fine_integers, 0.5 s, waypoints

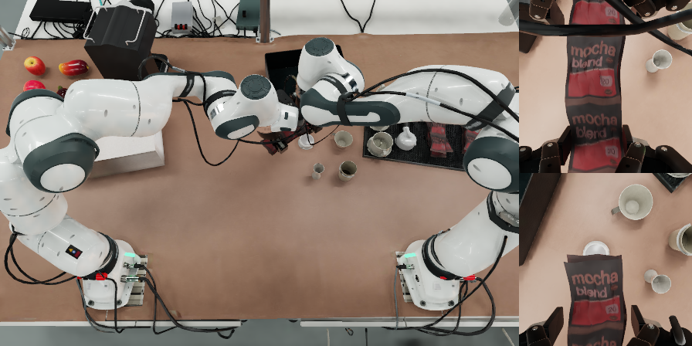R 418 -120 202, 0 -1 -100, -82 -58 1, 76. L 347 -20 201, 12 -16 -98, -82 -58 0, 57. Camera -191 18 1187, 40 1 -92, 0 -100 -1
41818,-11967,20171,27820,-14410,-6,7570,34732,-2045,20144,26980,-13941,2796,5654

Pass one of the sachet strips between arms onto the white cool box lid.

44329,-18686,22751,28090,-13965,6,7585,32196,2133,20209,27073,-13684,2824,1686
